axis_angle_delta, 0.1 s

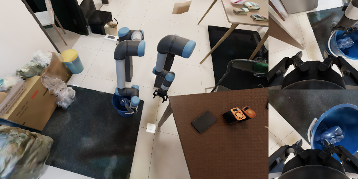R 607 -21 -420, -11 -15 -98, -60 -78 18, 85. L 511 229 -291, 44 -18 -88, -30 -95 5, 85. Camera 1096 117 830, -50 -12 -86, -23 97 0

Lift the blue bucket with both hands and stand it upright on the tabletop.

right position: -0.1 -0.3 1.9; rotation: 0.00 -0.89 0.45 2.5; gripper: 8.5
left position: 0.7 -0.6 -1.4; rotation: -0.41 -0.71 0.56 1.5
